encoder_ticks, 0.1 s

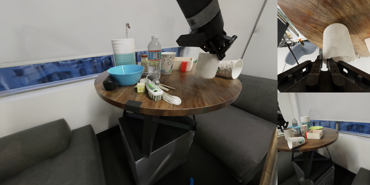R joints -175 -78 118 -109 -130 -59, 412 11 118, -22 -67 -71, 95 -31 0, 9. Camera 276 481 178, 73 -50 -47, -59 -81 -5
58,1159,3394,811,563,1377,9

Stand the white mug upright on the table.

59,1177,3401,786,565,1378,0
